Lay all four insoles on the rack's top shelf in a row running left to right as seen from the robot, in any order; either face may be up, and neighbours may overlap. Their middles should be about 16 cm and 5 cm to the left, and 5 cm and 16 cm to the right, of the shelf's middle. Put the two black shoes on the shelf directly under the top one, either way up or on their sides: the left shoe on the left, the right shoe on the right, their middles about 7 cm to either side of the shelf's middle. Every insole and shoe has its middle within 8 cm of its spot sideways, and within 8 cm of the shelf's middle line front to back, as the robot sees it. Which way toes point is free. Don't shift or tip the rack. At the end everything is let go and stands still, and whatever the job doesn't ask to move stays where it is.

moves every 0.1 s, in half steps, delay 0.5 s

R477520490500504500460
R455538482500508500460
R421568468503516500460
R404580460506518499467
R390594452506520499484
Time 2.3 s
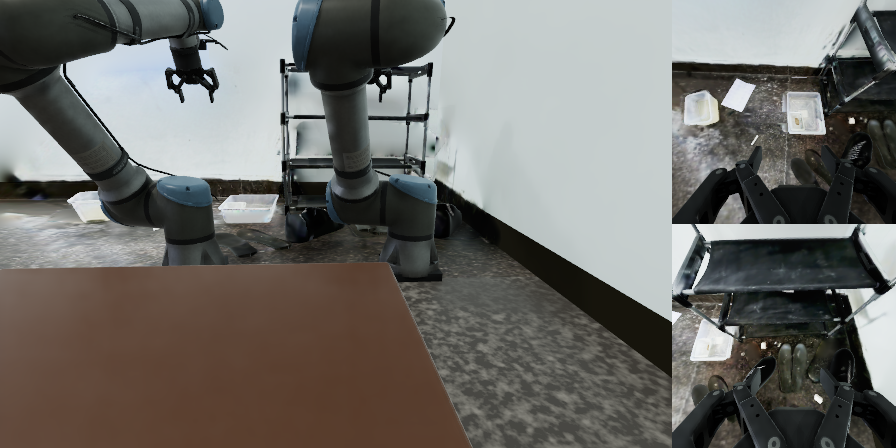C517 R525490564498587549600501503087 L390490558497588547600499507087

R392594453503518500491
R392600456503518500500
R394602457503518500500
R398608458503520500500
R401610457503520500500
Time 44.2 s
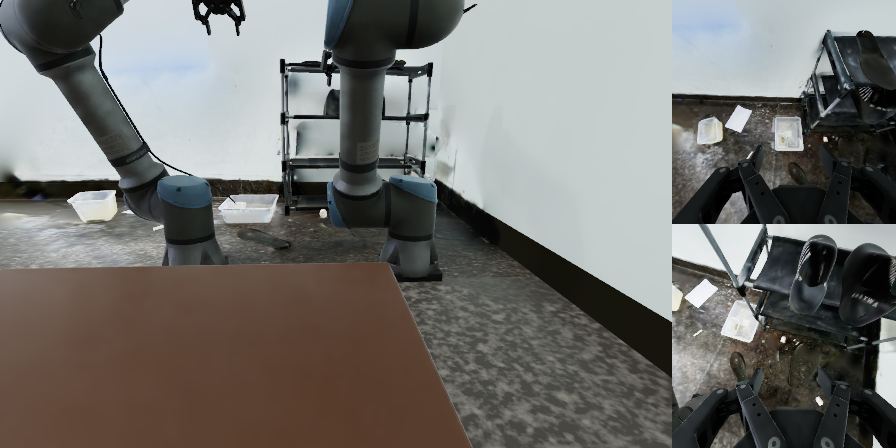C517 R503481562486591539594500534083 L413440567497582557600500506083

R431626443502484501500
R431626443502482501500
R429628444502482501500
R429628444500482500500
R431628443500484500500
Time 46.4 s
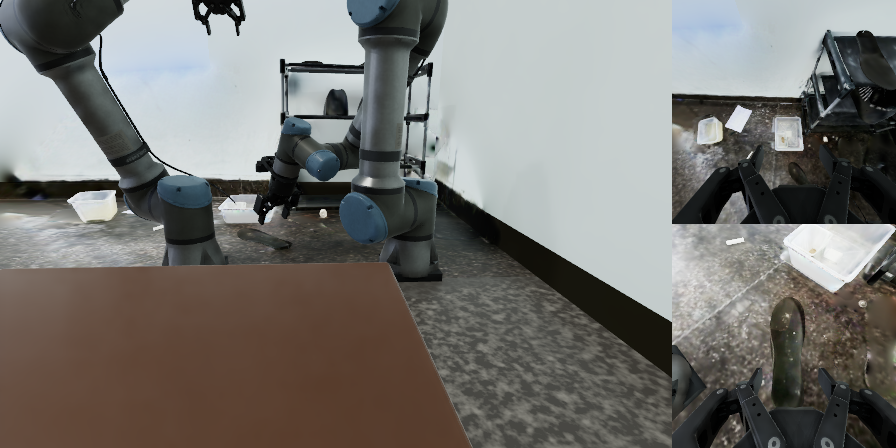C517 R450578520469590530570500571083 L413440567497582557600500506083

R493532502
R496530502
R497518500
R500508500
hold
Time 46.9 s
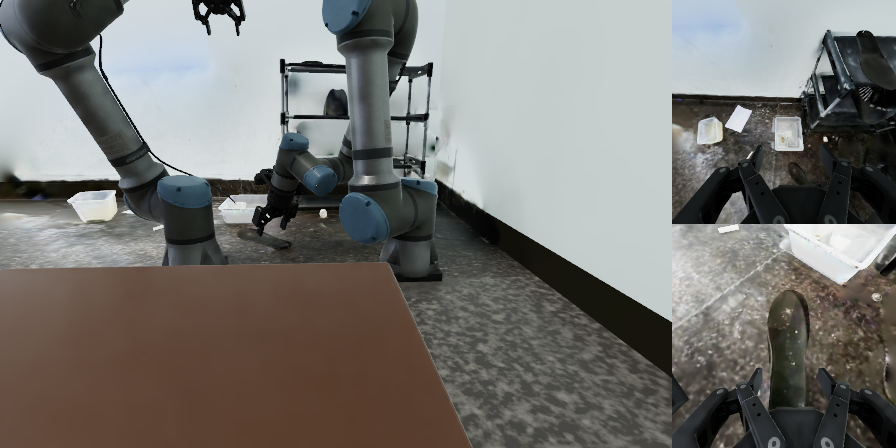C517 R448588522469590531571500571083 L413440567497582557600500506083

hold
hold
hold
R501504498
R501510498
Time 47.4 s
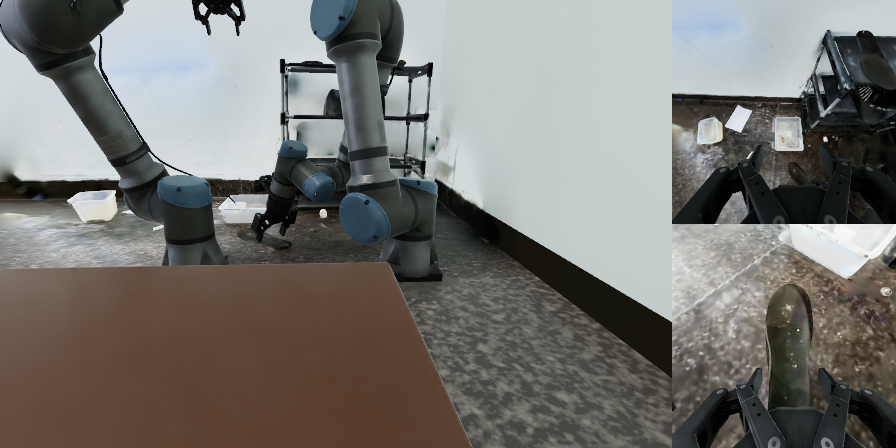C517 R448592522469590531571500571083 L413440567497582557600500506083

R501512498
R500510500500498500500
R500506500
hold
R500502500500500500461
R500500500500500500461
R500500500500500500461
R500500500500500500478
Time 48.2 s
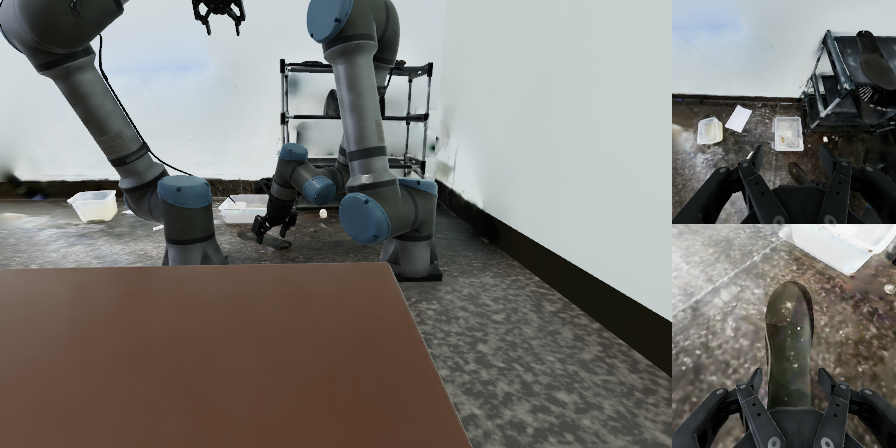C517 R448594522469590531570500571083 L413440567497582557600500506083

R500500500500500500479
R500500500500500500479
R500480500
R500460500
R499422502
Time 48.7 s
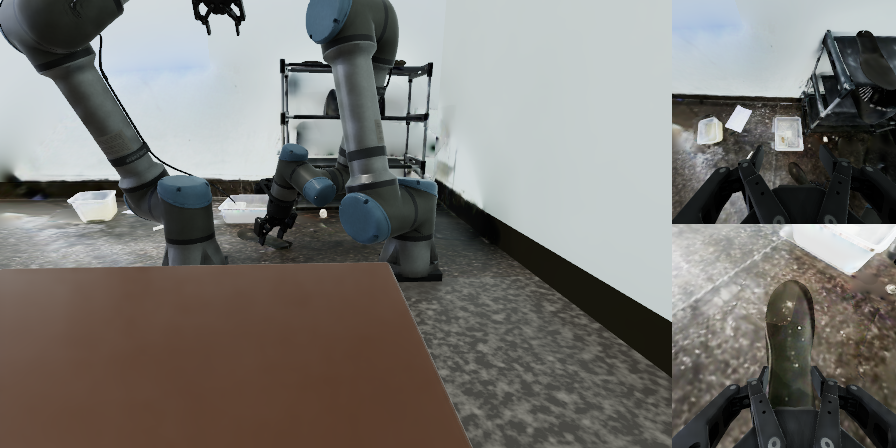C517 R448594522469590530570500571065 L413440567497582557600500506083

R499400502
R499392502
R499400502
R499442502
R499474502
hold
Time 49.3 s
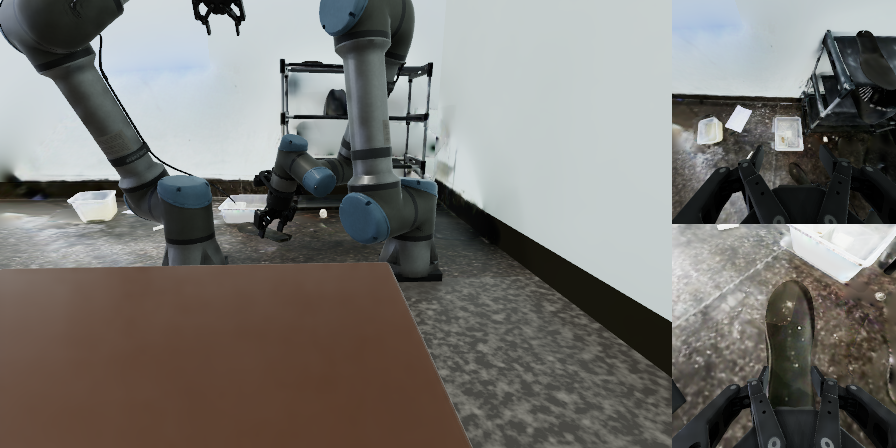C517 R448586522469590530570500571065 L413440567497582557600500506083

hold
hold
R505470507500502500490
R513440513500506500490
R524392524500510500490
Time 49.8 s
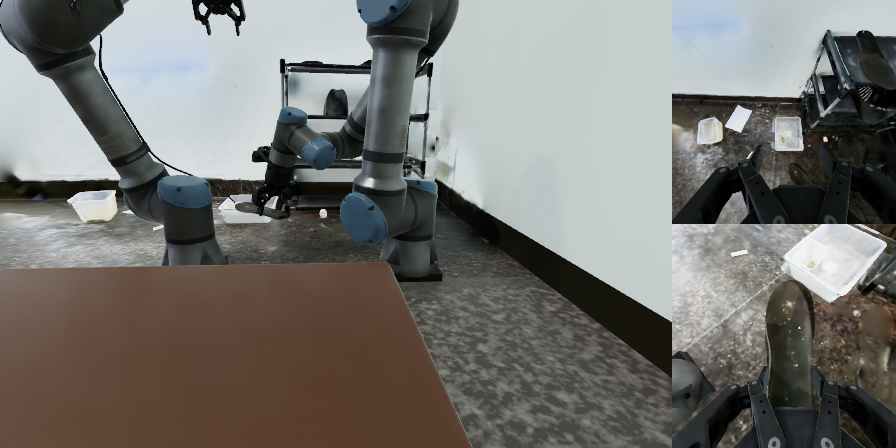C517 R448571522469590530570500571065 L413440567497582557600500506083

R532368528500512500490
R535350533502514501490
R536350531502514501490
R536350531502514501490
R536348531500514500490
R536350531500514500490
R536350531500514500490
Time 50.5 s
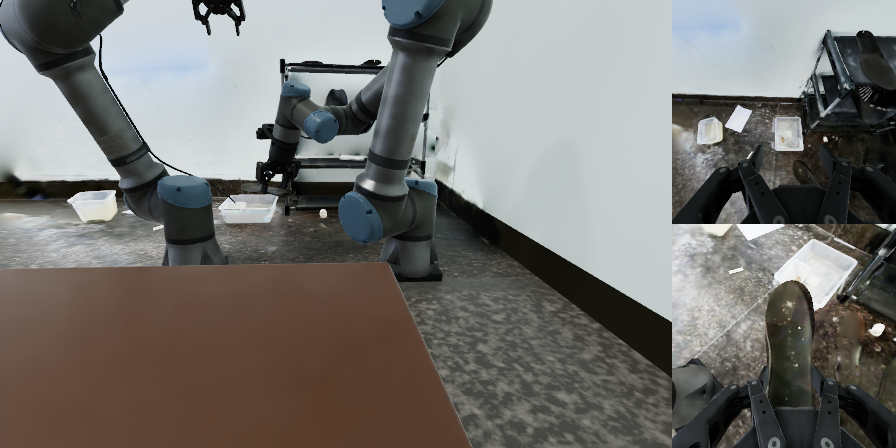C517 R452551526471590532574500567065 L413440567497582557600500506083

R536350531500514500490
R536350531500514500490
R538350533500516500490
R537352534500514500490
R538356543500516500490
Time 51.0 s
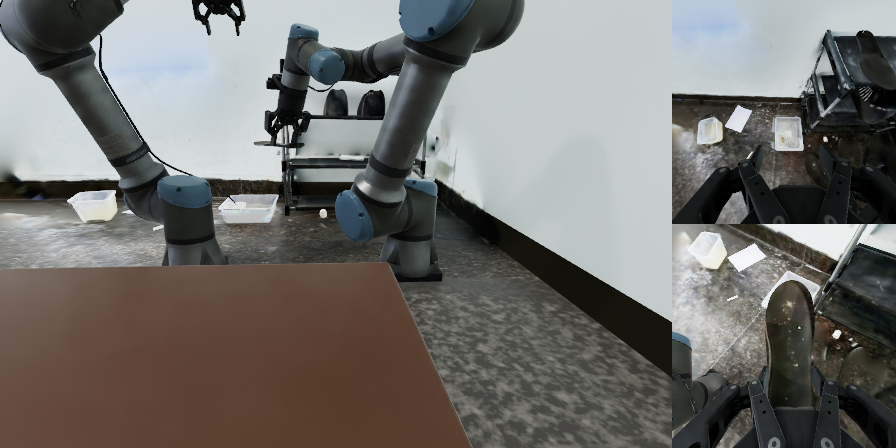C517 R461517533475590535581500558065 L413440567497582557600500506083

R540360549500514500490
R544366563500516500490
R547372573500516500490
R549386593500518500490
R552398602500518500490
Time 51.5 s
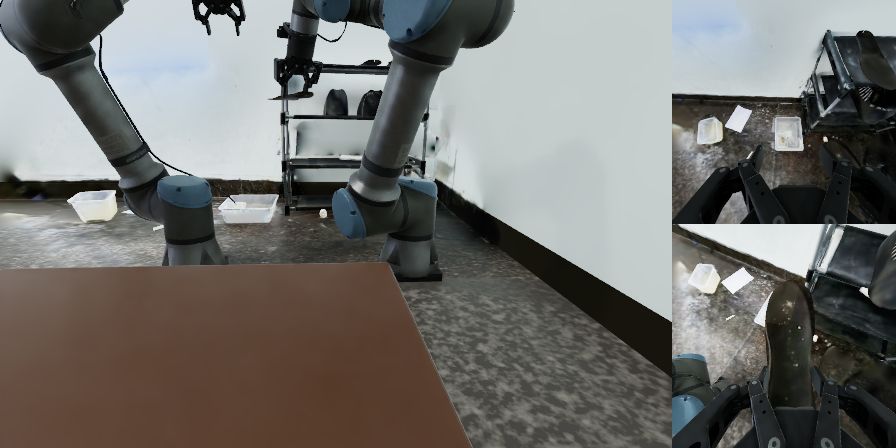C517 R469482541479590538588500548065 L413440567497582557600500506083

R552418621500518500490
R552432628500518500490
R550454639500518500490
R551468642500518500490
R550488647500516500490
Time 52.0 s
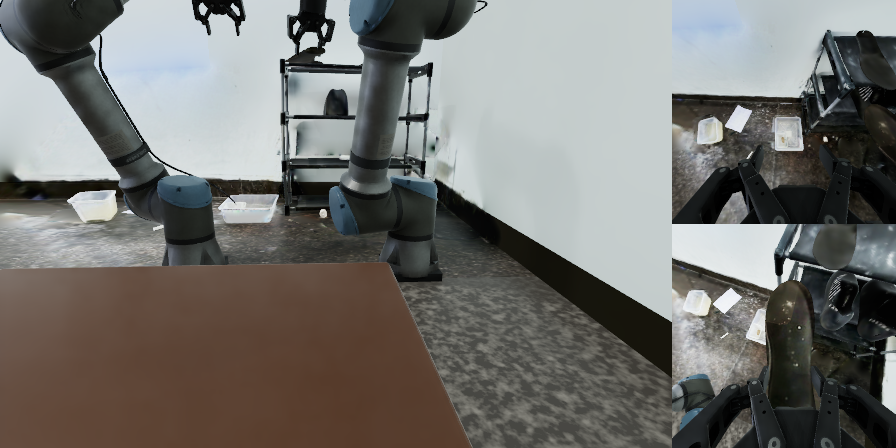C517 R480453558484590541593500536065 L413440567497582557600500506083

R547498647500514500490
R544510650498514499490
R543514649500514500490
R542520640500514500490
R538520632500512500490
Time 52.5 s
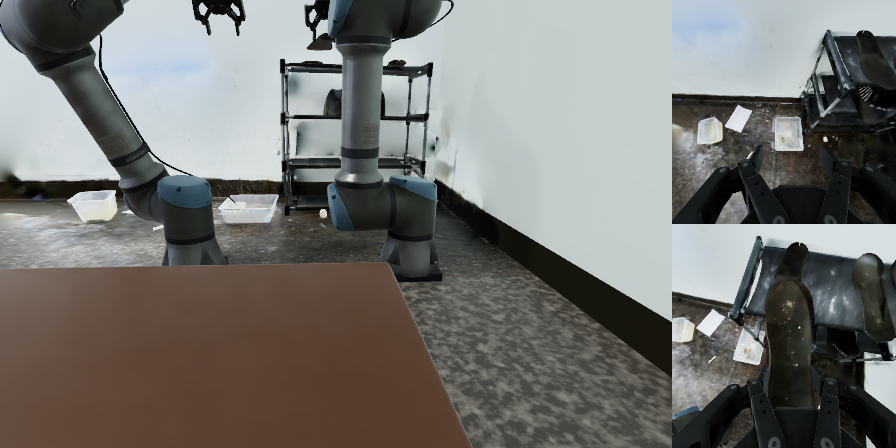C517 R492440589490590543597500522065 L413440567497582557600500506083

R527528595500510500490
R517538562500506500490
R509542525
R504538514
R502526501500500500518
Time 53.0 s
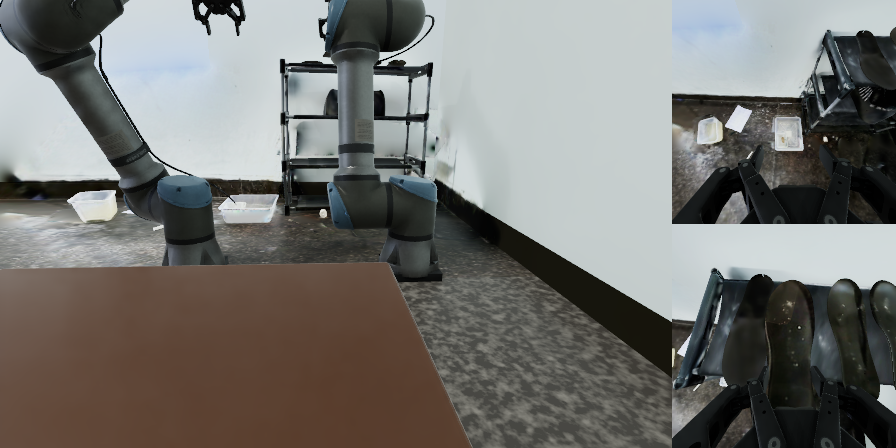C517 R502442622495590544599500512065 L413440567497582557600500506083

R500508500500500500518
R501498498500500500518
R501498498500500500511
hold
hold
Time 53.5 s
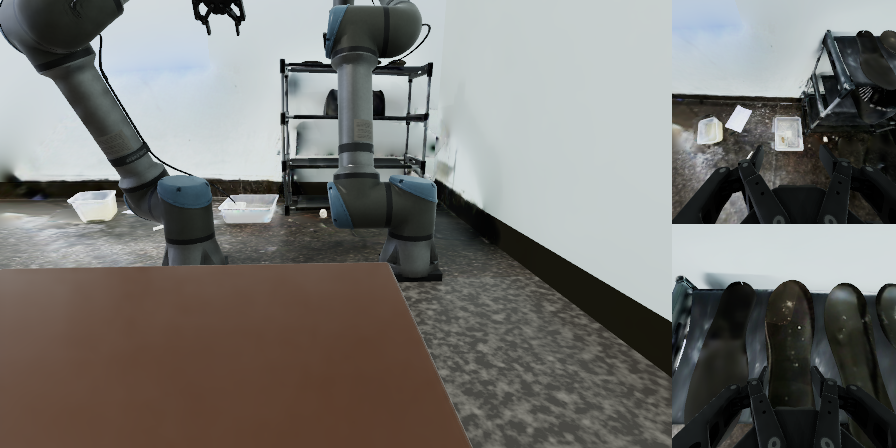C517 R505451633496590544600500508065 L413440567497582557600500506083

hold
hold
R502472491
R505448481
R533438465
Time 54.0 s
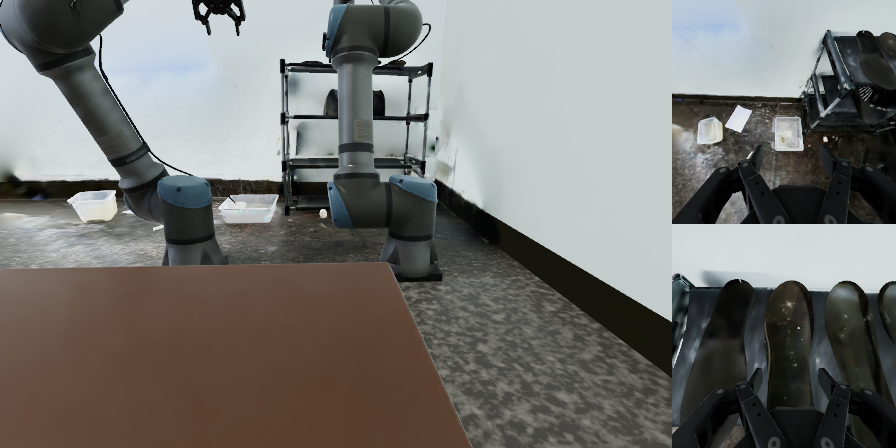C517 R505451633496590544600500508083 L413440567497582557600500506083

R559452455
R594470442
R612484436
R626494431
R625492433
R625494433
R625494433
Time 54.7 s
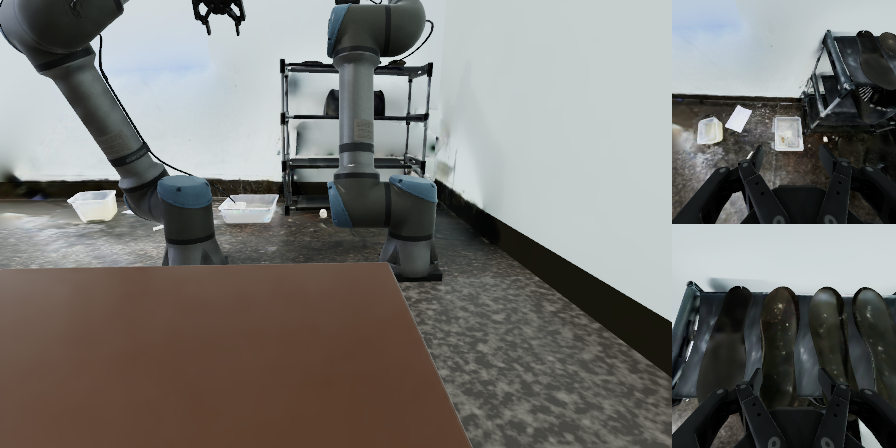C517 R512441626496590544600500508083 L413440567497582557600500506083

R622494433
R616494437
R597496449
R575498460
R539500480
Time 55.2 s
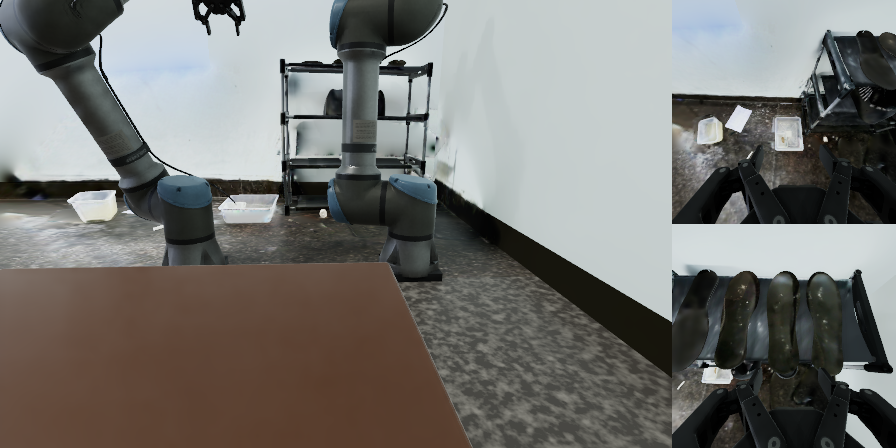C517 R541439611496590544600500508083 L413440567497582557600500506083

R515502491
hold
hold
hold
hold
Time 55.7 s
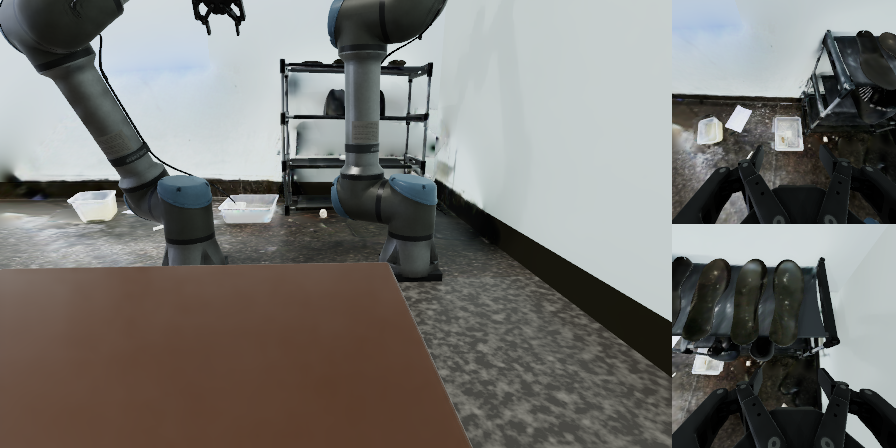C517 R563437599496590544600500508083 L413440567497582557600500506083

hold
hold
hold
hold
hold
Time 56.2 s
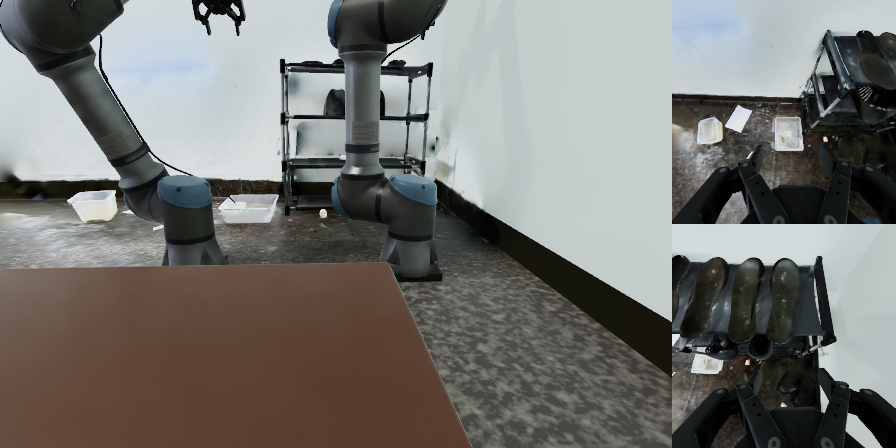C517 R564438598496590544600500508083 L413440567497582557600500506083

hold
hold
hold
hold
hold
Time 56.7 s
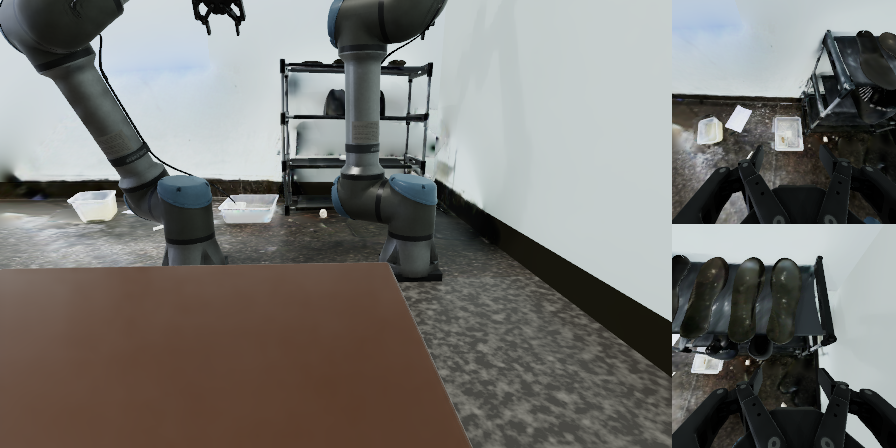C517 R564438598496590544600500508083 L413440567497582557600500506083

done
